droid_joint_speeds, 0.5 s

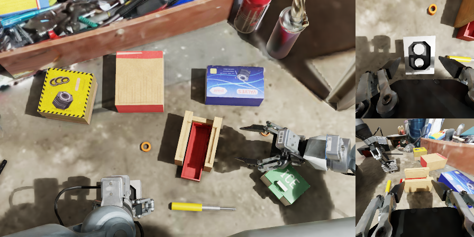R joints -69 41 -11 83 22 22 -35, 305 -108 137, 31 85 -42, 94 -35 0, 72. L joints 43 -35 59 -113 -92 6 -56, 211 182 70, 26 -2 -97, -8 -100 0, 96. Camera 110 67 1177, 26 -3 -97, -13 -99 0

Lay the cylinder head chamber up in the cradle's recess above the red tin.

[0.00, 0.00, 0.00, 0.00, 0.00, 0.00, 0.00, 0.29, 0.00, -0.04, 0.00, 0.09, 0.01, 0.00, 0.04, 0.09]
